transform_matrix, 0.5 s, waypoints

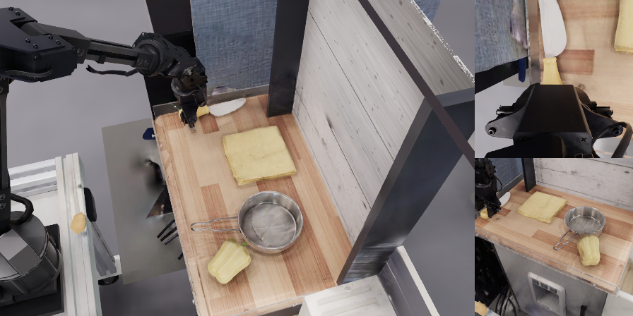R 278 231 28, 2 27 -96, 0 -96 -27, 35. Camera 222 -333 673, 15 56 -82, 97 -26 0
matrix: 1.000 0.000 0.019 0.278 -0.005 -0.963 0.269 0.231 0.018 -0.269 -0.963 0.028; gripper: 0.035

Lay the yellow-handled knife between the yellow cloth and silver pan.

matrix: 0.998 0.056 -0.001 0.277 0.055 -0.980 0.193 0.224 0.010 -0.193 -0.981 0.023
